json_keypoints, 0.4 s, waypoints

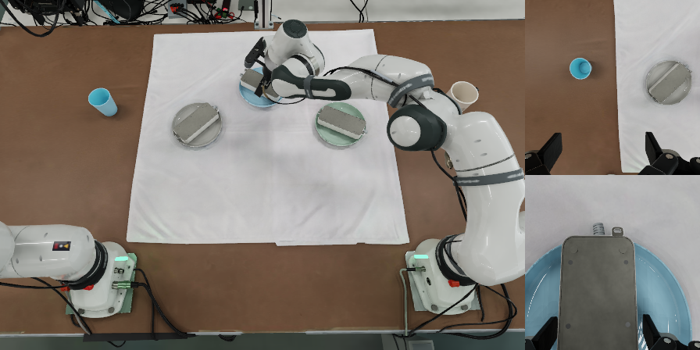R 660 17 21, 16 27 -95, 86 -50 0, 89. L 512 492 473, -1 2 -100, -4 -100 -2, 89. Camera -95 18 1033, 36 1 -93, -1 -100 -1
{"right": {"points": [640.6, -15.9, 135.2, 612.6, 44.1, 21.3, 706.5, -10.5, 21.3]}, "left": {"points": [514.1, 490.3, 592.6, 510.2, 437.9, 471.8, 514.8, 546.6, 473.5]}}

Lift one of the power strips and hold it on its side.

{"right": {"points": [638.3, -16.4, 141.9, 610.7, 42.5, 27.4, 704.6, -12.0, 28.2]}}
